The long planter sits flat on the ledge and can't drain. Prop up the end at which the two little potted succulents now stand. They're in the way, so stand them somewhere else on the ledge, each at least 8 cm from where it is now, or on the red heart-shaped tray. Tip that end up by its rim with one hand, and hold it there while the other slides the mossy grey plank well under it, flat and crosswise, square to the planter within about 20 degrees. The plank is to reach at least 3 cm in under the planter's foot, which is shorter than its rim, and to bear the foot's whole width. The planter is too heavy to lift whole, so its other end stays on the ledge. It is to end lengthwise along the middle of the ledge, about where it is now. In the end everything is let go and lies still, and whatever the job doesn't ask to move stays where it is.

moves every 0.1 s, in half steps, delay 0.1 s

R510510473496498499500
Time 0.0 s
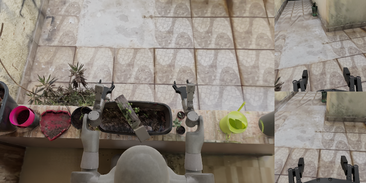C568 R568777379490525596599497511071e575776236 L455781381516525595599501484071e439777240

R520522448491494499500
R531530433490494497500
R523522455492496497500
R520522452492496497500
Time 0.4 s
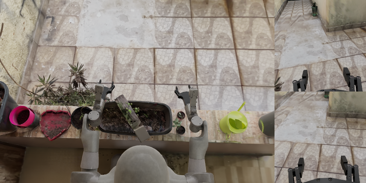C568 R572780371487529595599497514071e578775228 L455781381516525595599501484071e439777240

R522524442490494497500
R529532432488494496500
R521522454492498497500
R521522454492498497500
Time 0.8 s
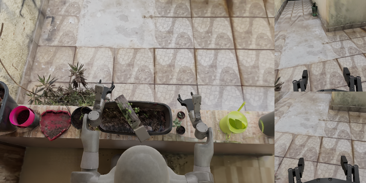C568 R576785360484535592598497518071e582773219 L455781381516525595599501484071e439777240

R521522444491494499500
R529528432490494497500
R521520454492496497500
R518522454491496499500
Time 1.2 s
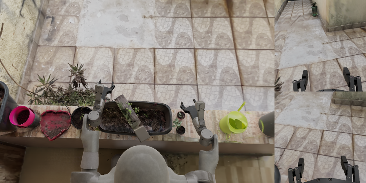C568 R580789350482541590598497521071e585769210 L455781381516525595599501484071e439777240

R519524442490494497500
R526530430488494496500
R517520453492496497500
R512522452492496497500
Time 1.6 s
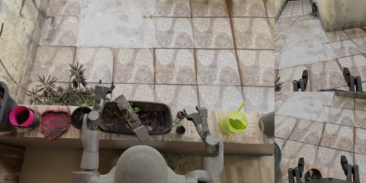C568 R583793339479546586597497525071e588765202 L455781381516525595599501484071e439777240

R509526443491494499500
R514534429487494498500
R510524453491496499500
R504524454492496497500
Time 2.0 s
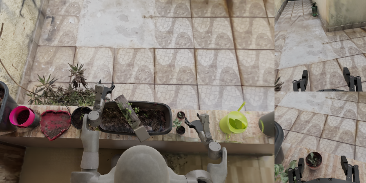C568 R586798329477552582596497529071e589759194 L455781381516525595599501484071e439777240

R499528443491494499500
R500536428488492496500
R501526451491496499500
R495526452491496499500
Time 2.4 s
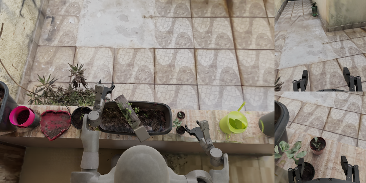C568 R585803318474557578595498533071e589754188 L455781381516525595599501484071e439777240

R491528444491494499500
R491536434490494497500
R495526452491496499500
R494520461493496500500
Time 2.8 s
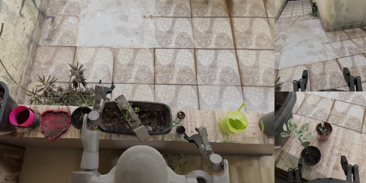C568 R584809308472562574593499536071e588748182 L455781381516525595599501484071e439777240

R496518465494496498500
R496518465494498498500
R495514472
R495510476497498500500
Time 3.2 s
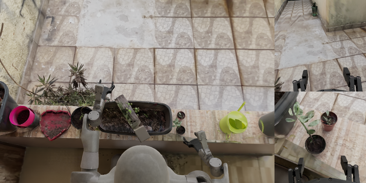C568 R583812302471565571593499538071e587745179 L455781381516525595599501484071e439777240

R496510482
R497510483496498499500
R497510483
R497510483
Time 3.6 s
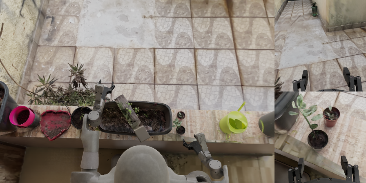C568 R583814298471566569592500539071e587743178 L455781381516525595599501484071e439777240

R496508485497498500500
R497508488
R497504493
R498502496
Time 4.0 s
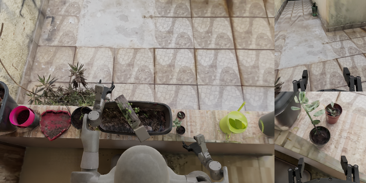C568 R582815296470567569592500539071e587743177 L455781381516525595599501484071e439777240

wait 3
R489522519
R481542540
R477546555
R479544556
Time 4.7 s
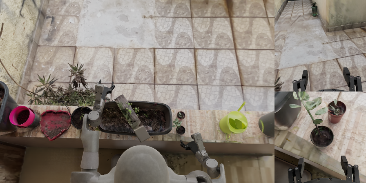C568 R579821300470568568592501540071e587747181 L455781381516525595599501484071e439777240

R480542555
R483542554
R484534550
R486530544
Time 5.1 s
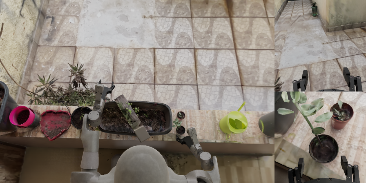C568 R575830309470567568592501540071e588756190 L455781381516525595599501484071e439777240

R490524535
R492518529
R497508518503500500475
R499502509503500500475
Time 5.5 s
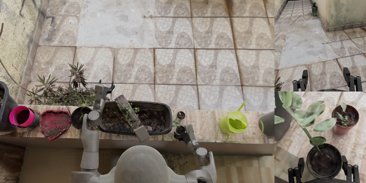C568 R573835315470567568592500540068e587760195 L455781381516525595599501484071e439777240

R500500503500500500483
R500500503500500500491
R500500503500500500491
R500500503500500500491
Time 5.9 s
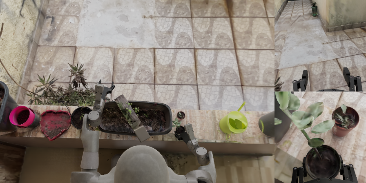C568 R573835316470567568592500540056e588761195 L455781381516525595599501484071e439777240

R516476502
R530450499
R542434500
R540436499
R526462499
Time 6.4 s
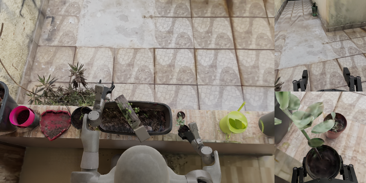C568 R578826316470567568592501540056e590758194 L455781381516525595599501484071e439777240

R510486500
hold
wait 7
R529498511500506500490
R556496521500512500490
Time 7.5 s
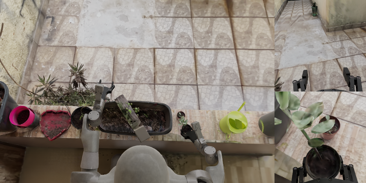C568 R581823316470567568592500540056e592757194 L455781381516525595599501484071e439777240

R572496530501514498490
R546496521501508498490
R547496524500510500490
R557498531500512500490
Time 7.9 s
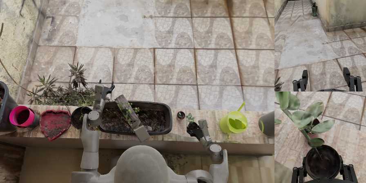C568 R592822320476567570595500533056e593758197 L455781381516525595599501484071e439777240

R571496539501514498490
R545496527503510500490
R542498530503510500490
R551502539500512500490
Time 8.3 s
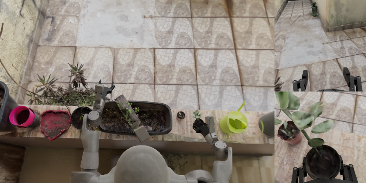C568 R602822325481567572597500525056e595761202 L455781381516525595599501484071e439777240

R564500548500514500490
R543496536503510500490
R541504535503510500490
R548516542500512500490
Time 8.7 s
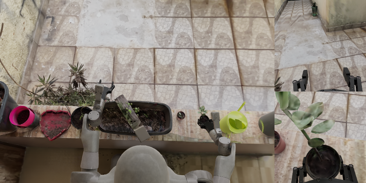C568 R612823332487567573598500518056e596763208 L455781381516525595599501484071e439777240

R549516545501512498490
R528536530501506498490
R509560514
R501556506
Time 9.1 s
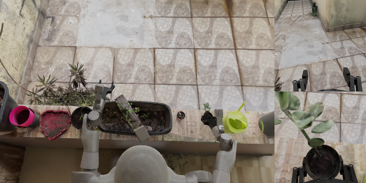C568 R620829338492567574599499512056e597766215 L455781381516525595599501484071e439777240

R498538503
R499518504502500501516
R499508502500500500516
R496502502500500500512
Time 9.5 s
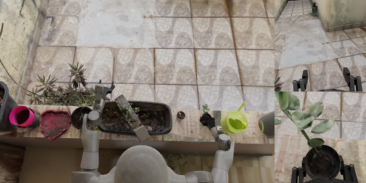C568 R620835338492567574599500512063e596767218 L455781381516525595599501484071e439777240

R496502502
hold
hold
hold
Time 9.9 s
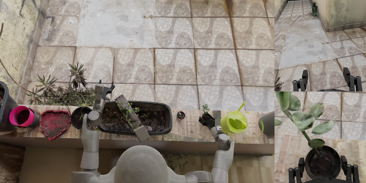C568 R620835338491567574599500512070e596767218 L455781381516525595599501484071e439777240

R501484481
R505466462
R507460449
R507462449
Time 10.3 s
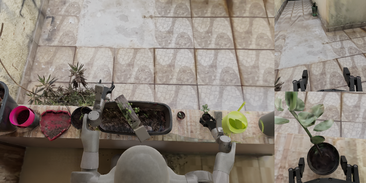C568 R620831334491566574599500512070e596765213 L455781381516525595599501484071e439777240

R507460449
R507460449
R505478466
R502496484
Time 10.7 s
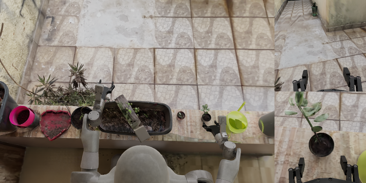C568 R621823326492566574599500512070e596762204 L455781381516525595599501484071e439777240

R499500494
hold
hold
hold
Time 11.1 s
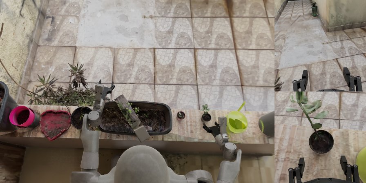C568 R621823324492567574599500512070e596761203 L455781381516525595599501484071e439777240

hold
R471496492500496500500
R442492481500492500500
R436496476500490500500
R432500481499490502500
R428498490498490499500
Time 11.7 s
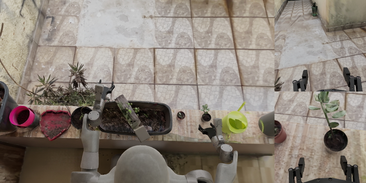C568 R611821321487566574599500517070e593760199 L455781381516525595599501484071e439777240

R430498494498490499500
R432498502500490500500
R433502511500490500500
R435500515500490500500
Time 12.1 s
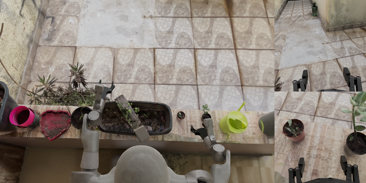C568 R598821321483567572597500524070e591760196 L455781381516525595599501484071e439777240

R459498512
R469498512502496501500
R469500512500496500500
R468498514
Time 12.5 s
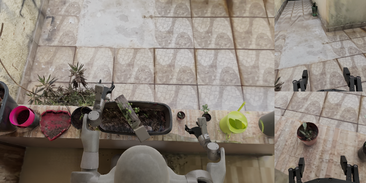C568 R589821323479567571596500528070e590761197 L455781381516525595599501484071e439777240

R473498513503496500500
R479498509
R483500507500496500500
R484500508
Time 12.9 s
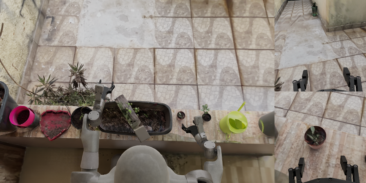C568 R585821324478567571595500530070e590762199 L455781381516525595599501484071e439777240

R484498508
R484498508501498498500
R486498505
R492498504
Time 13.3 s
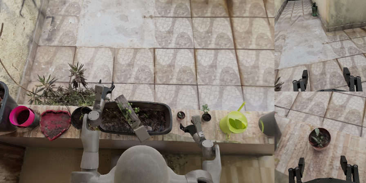C568 R582821325477567571595500531070e590762199 L455781381516525595599501484071e439777240

R498500503
hold
hold
R492522524
R487542542
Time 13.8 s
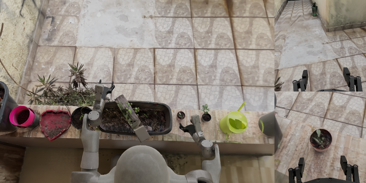C568 R581822326477567571595500531070e589763200 L455781381516525595599501484071e439777240

R488528533
R490524535
R487536542
R483538547
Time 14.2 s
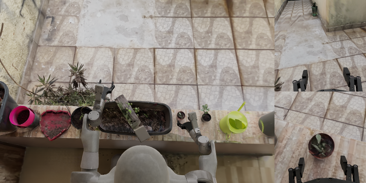C568 R579829333477567570595500531070e588767207 L455781381516525595599501484071e439777240

R486530544
R490524535
R492520529
R496510516500498500472
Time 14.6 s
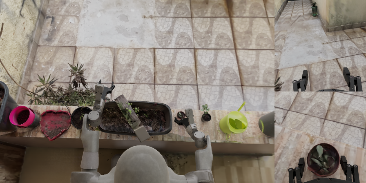C568 R576835340477567571595500531070e587770215 L455781381516525595599501484071e439777240

R498502506500498500472
R502500501500500500481
R500500500500500500491
R500500500500500500491
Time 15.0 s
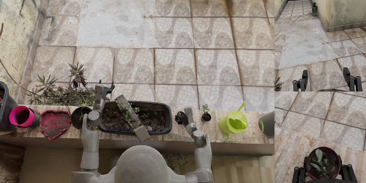C568 R576836341477567570595500532052e587771216 L455781381516525595599501484071e439777240

R500500500500500500491
R513480489
R525460479
R536450474
R534452473
R520472482
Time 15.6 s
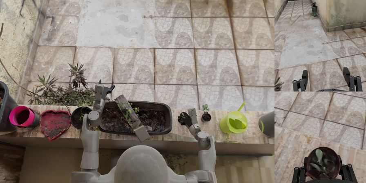C568 R580828338476567570595500532052e589769213 L455781381516525595599501484071e439777240

R509490491
hold
hold
hold
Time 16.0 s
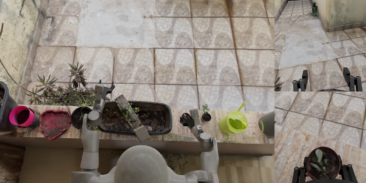C568 R582826336477567570595500532052e591767210 L455781381516525595599501484071e439777240

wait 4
R523498482500506500490
R547496462500512500490
R558498451500514500490
R556498449500514500490
R556498449500514500490
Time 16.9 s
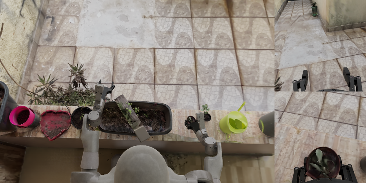C568 R591825329482567572597500525052e590764204 L455781381516525595599501484071e439777240

R556498449500514500490
R556508449497514500490
R555518448497514500490
R542520459500512500490
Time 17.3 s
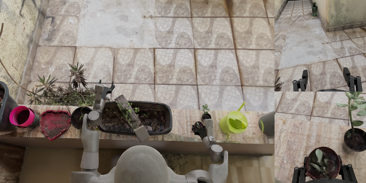C568 R602824320489567574599500515052e588761197 L455781381516525595599501484071e439777240

R522544476500506500490
R507564490
R500556497
R499536502
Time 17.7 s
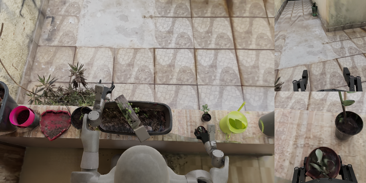C568 R607833316491567574599500512052e587761195 L455781381516525595599501484071e439777240

R499516504500500500520
R498506503500500500520
R499502502500500500516
hold
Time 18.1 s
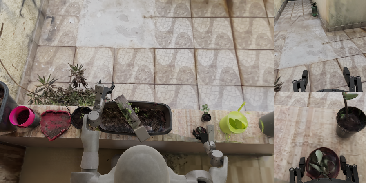C568 R607836316491567574599500512069e586762196 L455781381516525595599501484071e439777240

hold
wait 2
R502478474
R505454449
R509444430
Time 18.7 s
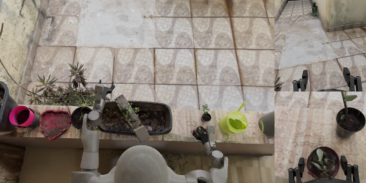C568 R607833314491566574599500512070e586760194 L455781381516525595599501484071e439777240

R508444427
R505468452
R501494478
R499500494
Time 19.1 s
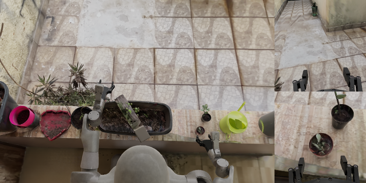C568 R608824303492567574599500512070e584753184 L455781381516525595599501484071e439777240

hold
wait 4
R465474514498496499500
R428450527497492500500
R408436539500488500500
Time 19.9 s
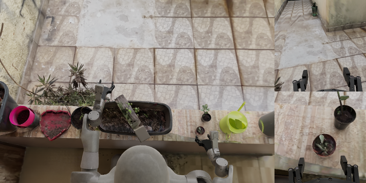C568 R604821305490568573599500513070e584752184 L455781381516525595599501484071e439777240

R409438538498488499500
R421446537498490499500
R435452539501490498500
R441458537501490498500
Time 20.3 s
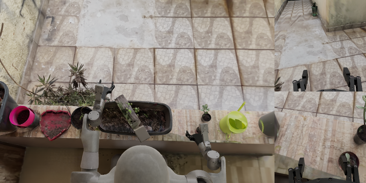C568 R588810311486569571598500520070e584754186 L455781381516525595599501484071e439777240

R464472526501494498500
R463474527503494500500
R452472532500494500500
R441462541500492500500
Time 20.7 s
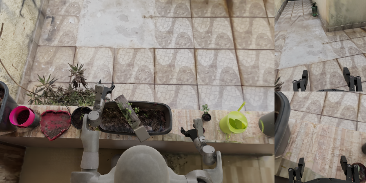C568 R579805316483570569597500524070e586757190 L455781381516525595599501484071e439777240

R465472531501494498500
R463474530501494498500
R452474532500494497500
R438464542503490500500
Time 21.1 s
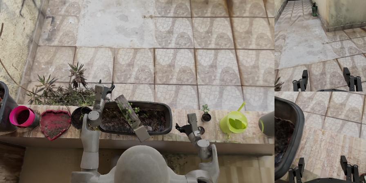C568 R570801321480571568596500528070e587762197 L455781381516525595599501484071e439777240

R462474529503494500500
R461476524501494498500
R445478522500494497500
R431470527503492500500
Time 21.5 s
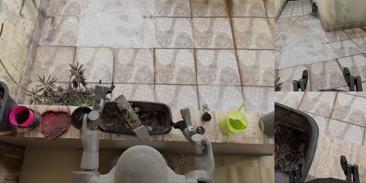C568 R561796326478572566595500532070e588766205 L455781381516525595599501484071e439777240

R454478519502494501500e501514536
R455480512500494500500e501512533
R441482507500492497500
R425476508503492500500
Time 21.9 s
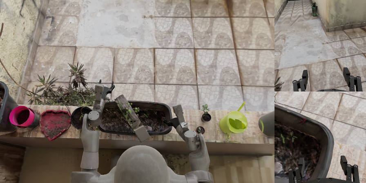C568 R550793328475572565593500536070e588769213 L455781381516525595599501484071e439777240

R455486504
R460488501499494494500e558486557
R444488499498492496500e543490563
R434484499501490496500
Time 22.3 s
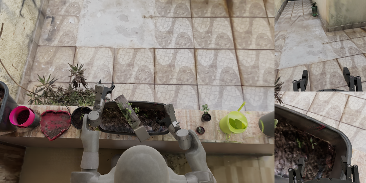C568 R538790328472572563592501540070e594769222 L455781381516525595599501484071e439777240

R459488502502494497500
R454492499501494498500
R440494494498494499500e492506546
R425492491500492500500
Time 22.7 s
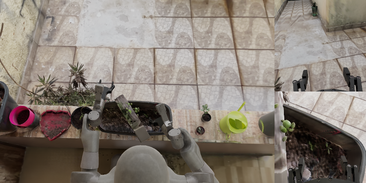C568 R527789327470573561590500544070e595769230 L455781381516525595599501484071e439777240

R456492500
R452496495500494500500e488506533
R441500489498494499500e479508539
R432498488501492498500
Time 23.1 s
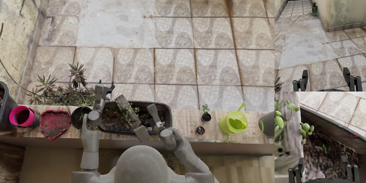C568 R516788325468574560588500547070e591771237 L455781381516525595599501484071e439777240

R451498492
R462500495500496500500
R465502494498496499500e494498535
R465500494e502494541
